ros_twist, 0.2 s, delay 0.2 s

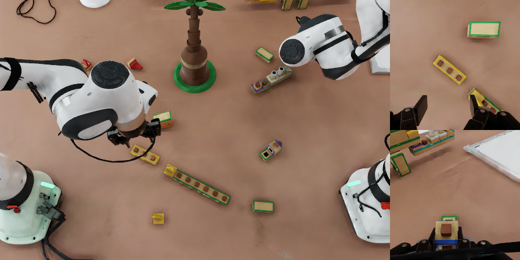R 512 -403 53, 56 -44 -71, -61 -79 1, 32. L 111 169 164, 0 -1 -100, 22 -97 1, 65. Camera -236 -6 1048, 40 2 -92, 0 -100 -2

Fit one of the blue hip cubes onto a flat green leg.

right_twist: {linear: {x: 0.001, y: 0.000, z: -0.013}, angular: {x: 0.00, y: 0.00, z: 0.00}}
right_gripper: {position: 0.000}
left_twist: {linear: {x: 0.000, y: 0.000, z: 0.000}, angular: {x: 0.00, y: 0.00, z: 0.00}}
left_gripper: {position: 0.065}
